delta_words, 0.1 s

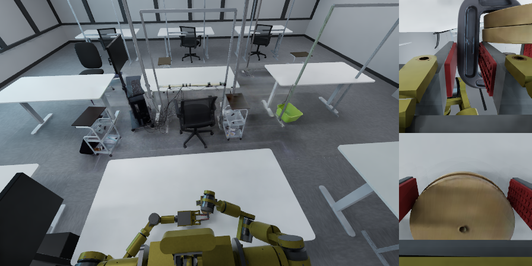R 46 1219 450, -2 98 20, 100 0 8, 83. L 43 1200 354, 99 11 9, -7 -21 98, 21. Camera 1261, 0 72 70, 100 0 0

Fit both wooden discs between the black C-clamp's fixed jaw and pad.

R up 5 away 6 tipaway 0 close 1 L right 0 tipaway 0 close 21
